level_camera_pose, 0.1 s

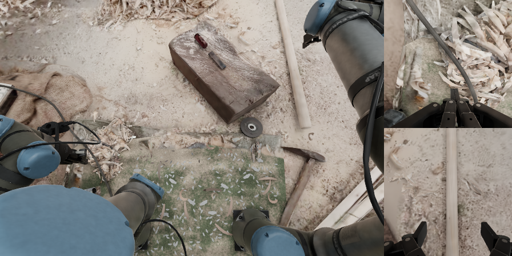R 482 565 497, 0 97 25, 100 0 -1, 88. L -429 692 63, 15 98 -14, 97 -11 23, 0. Camera 752, 0 96 28, 100 0 0
R620641374500597525600500499088 L393673266515598486597489523000

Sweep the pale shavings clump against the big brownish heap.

L391664276511598486599490507000
